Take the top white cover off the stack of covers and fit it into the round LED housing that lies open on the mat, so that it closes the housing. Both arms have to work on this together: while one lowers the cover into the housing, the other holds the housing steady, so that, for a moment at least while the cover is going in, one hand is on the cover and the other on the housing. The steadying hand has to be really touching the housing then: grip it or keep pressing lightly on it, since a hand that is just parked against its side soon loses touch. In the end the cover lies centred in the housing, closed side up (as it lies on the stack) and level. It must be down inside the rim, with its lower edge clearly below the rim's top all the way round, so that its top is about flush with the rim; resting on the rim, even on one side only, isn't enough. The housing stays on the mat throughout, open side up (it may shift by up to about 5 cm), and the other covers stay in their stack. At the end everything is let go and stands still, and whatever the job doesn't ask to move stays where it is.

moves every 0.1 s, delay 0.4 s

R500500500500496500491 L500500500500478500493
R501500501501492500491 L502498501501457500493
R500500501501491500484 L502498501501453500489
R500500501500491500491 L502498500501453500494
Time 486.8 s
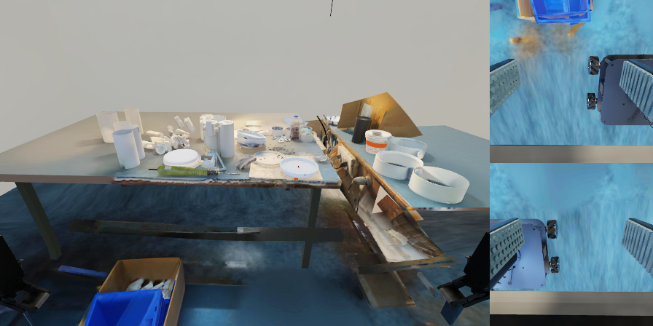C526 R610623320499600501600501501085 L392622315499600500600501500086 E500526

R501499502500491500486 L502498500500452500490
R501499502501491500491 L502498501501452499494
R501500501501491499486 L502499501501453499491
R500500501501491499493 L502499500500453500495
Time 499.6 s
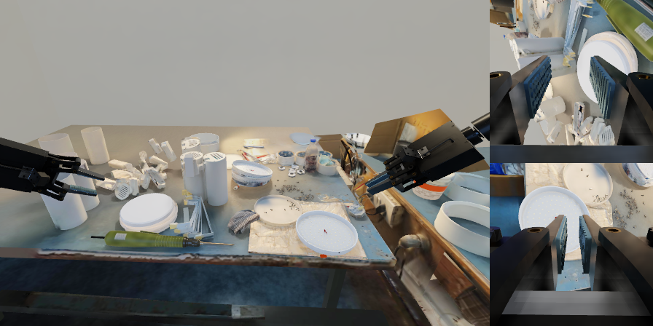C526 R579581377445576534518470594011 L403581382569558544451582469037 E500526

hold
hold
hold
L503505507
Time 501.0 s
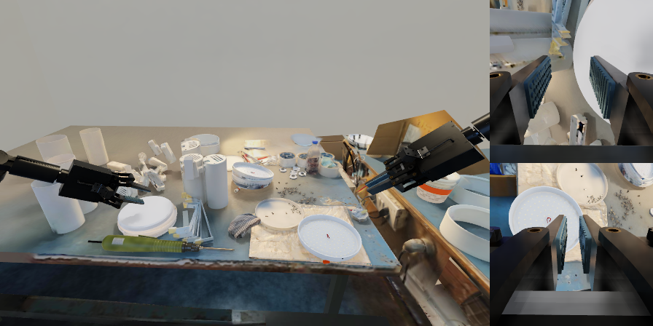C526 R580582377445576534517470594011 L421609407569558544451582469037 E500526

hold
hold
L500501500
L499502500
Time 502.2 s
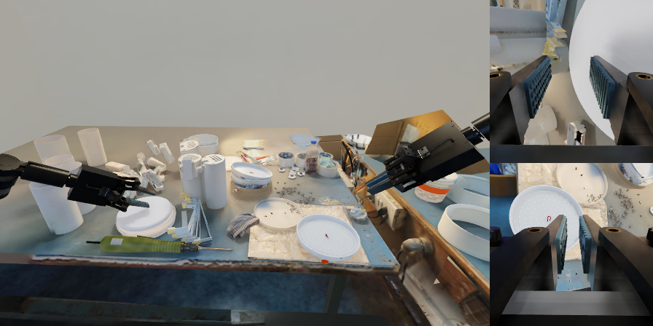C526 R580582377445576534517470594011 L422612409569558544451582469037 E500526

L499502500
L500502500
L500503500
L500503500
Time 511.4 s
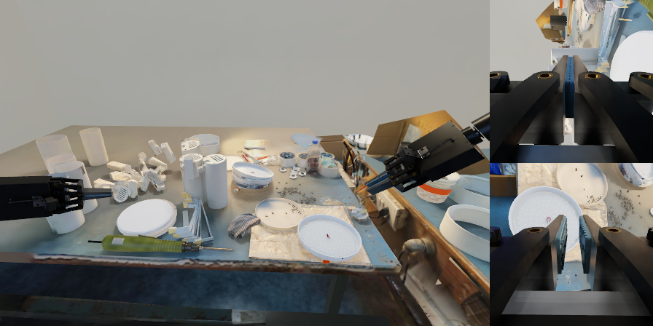C526 R580582377445576534517470594011 L410585380589519541483598492000 E500526

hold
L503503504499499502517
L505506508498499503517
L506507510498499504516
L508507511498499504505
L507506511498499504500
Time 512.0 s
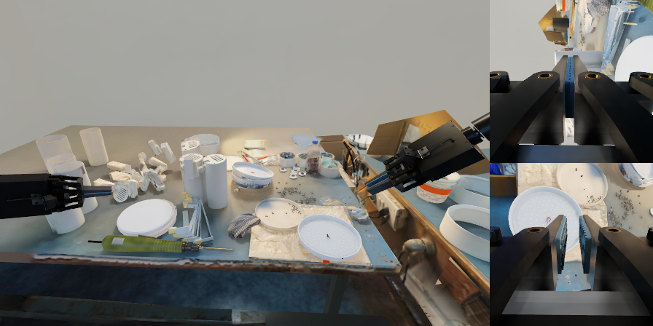C526 R580582377445576534517470594011 L409587381588521542482598490000 E500526

L507507510498499504500
L507507510499498504500
L505504507499499503500
L504505507499499503519
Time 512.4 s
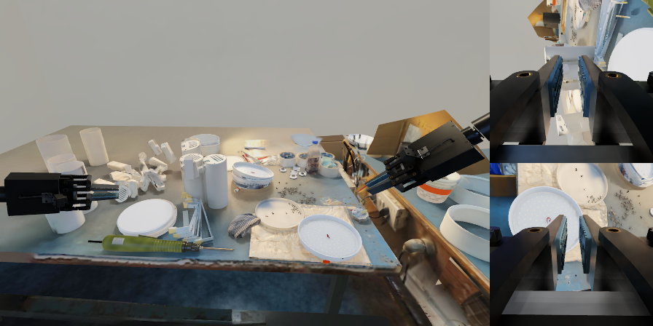C526 R580582377445576534517470594011 L412589385587526542478597487015 E500526

L507507508498499503519
L506508509498499504514
L507508510499499504500
L507508510498499504500
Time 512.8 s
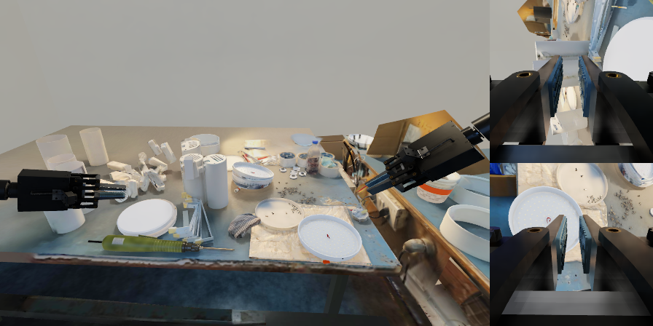C526 R580582377445576534517470594011 L414592389584531544473595484017 E500526

L507508509498499504500
L507508510499499504500
L506507509499499503500
L506508508498499503506
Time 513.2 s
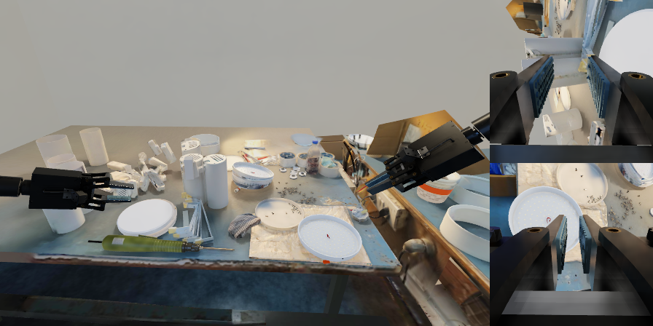C526 R580582377445576534517470594011 L417596393581538544467592480032 E500526

L506509508498499504506
L506509508498499504505
L505508507498499503500
L505507507499499503500
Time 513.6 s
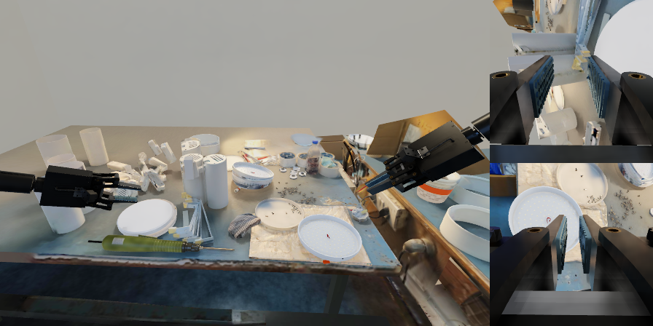C526 R580582377445576534517470594011 L419600397579543544463590477033 E500526

L505507507499499503500
L504506506499499503500
L504505505499500503500
L503505504
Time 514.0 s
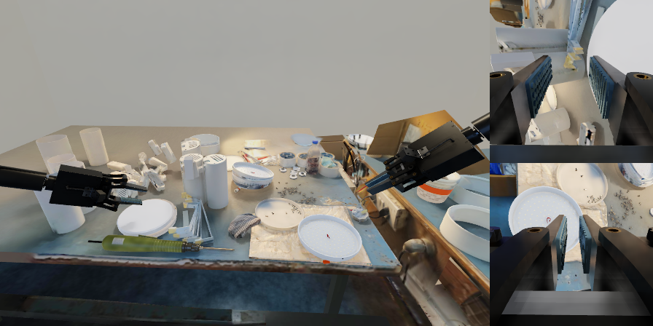C526 R580582377445576534517470594011 L422603400576548544459588474035 E500526

L503504504499499502500
L502503503
L502503502
L502503502499500501500
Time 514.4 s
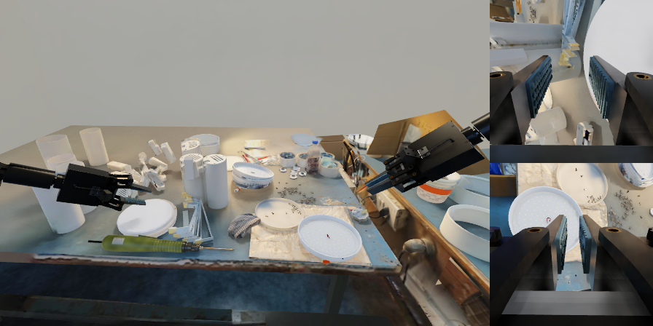C526 R580582377445576534517470594011 L423605403573552544456586473035 E500526

L502504502
L502504502
L501503502500500501500
L501502502
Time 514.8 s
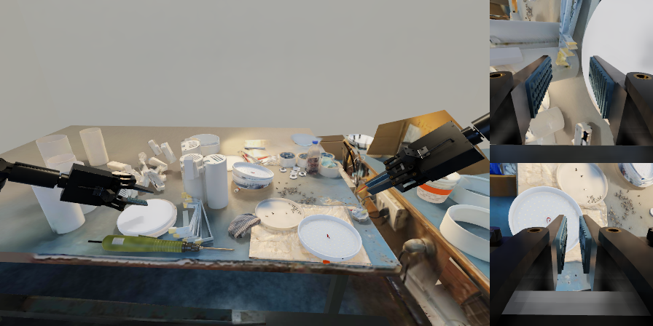C526 R580582377445576534517470594011 L423607403572553545455585471035 E500526

L501502502499499501500
L501502501
L501502501
L501502501
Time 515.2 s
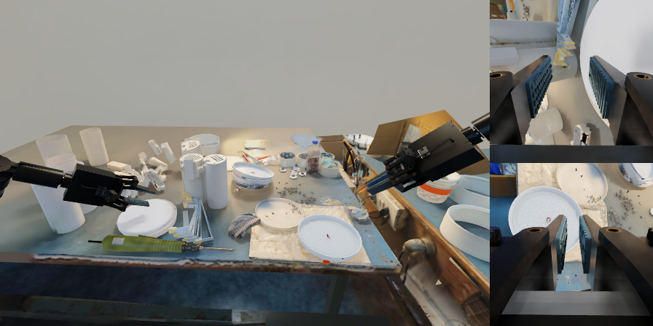C526 R580582377445576534517470594011 L424608404571555544454584471035 E500526

L502502501500500501500
L501502501
L501502501
L501502501500500501500
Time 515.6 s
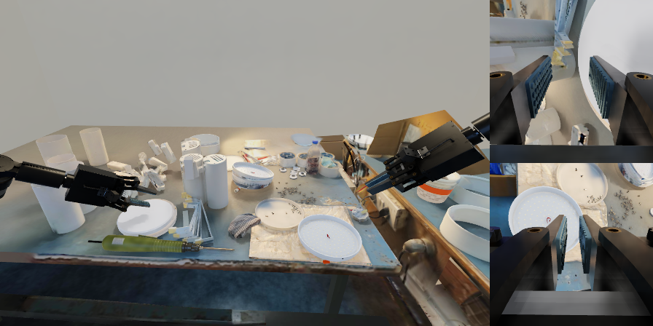C526 R580582377445576534517470594011 L424609405570555544454583470035 E500526

L501501502
L501502502
L501502501499500501500
hold
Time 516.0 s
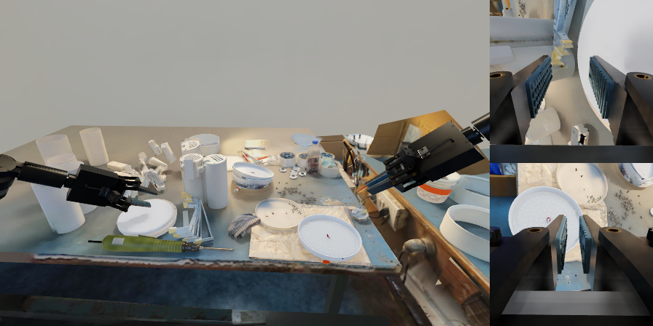C526 R580582377445576534517470594011 L425610405570556544452583470035 E500526

hold
hold
hold
hold
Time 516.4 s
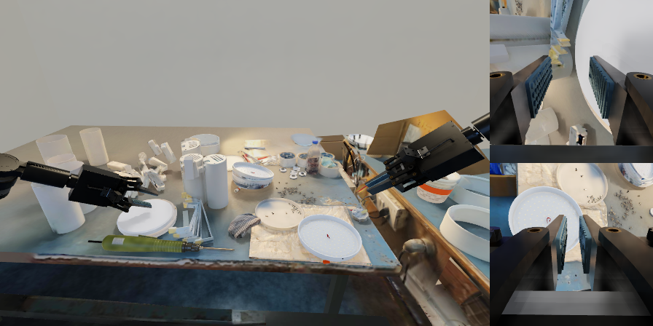C526 R580582377445576534517470594011 L425611406569557544452582469035 E500526

L499506499
L497512499
L498509499
L499505500
L499504500
L500504500
L500503500
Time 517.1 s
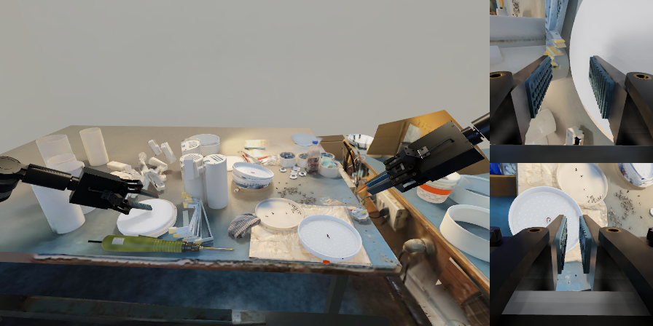C526 R580582377445576534517470594011 L424614406569558544451581468035 E500526

L500502500
L499502500
L495502501
L492501501
